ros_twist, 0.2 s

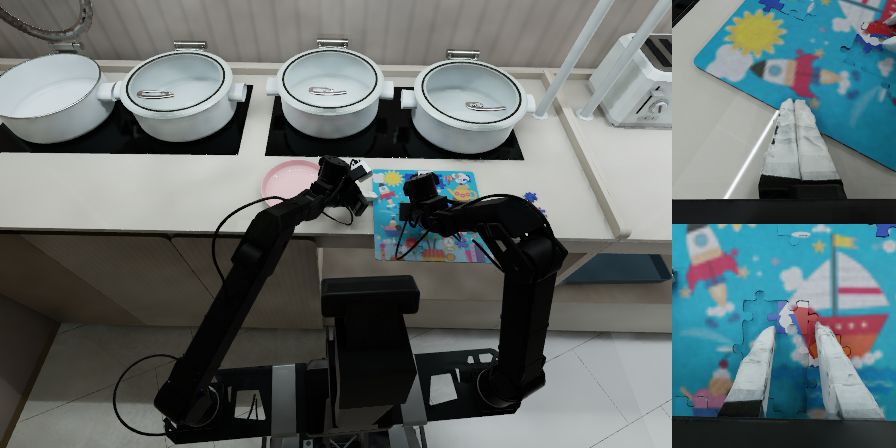R 434 -206 22, 67 -5 -74, -9 -100 -1, 33. L 489 -102 15, 36 -79 -50, -91 -41 -1, 0. Camera -113 44 809, 54 -4 -84, -6 -100 0

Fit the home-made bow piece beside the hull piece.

right_twist: {linear: {x: -0.003, y: 0.002, z: -0.003}, angular: {x: 0.00, y: 0.00, z: 0.00}}
right_gripper: {position: 0.033}
left_twist: {linear: {x: 0.000, y: 0.000, z: 0.000}, angular: {x: 0.00, y: 0.00, z: 0.00}}
left_gripper: {position: 0.000}
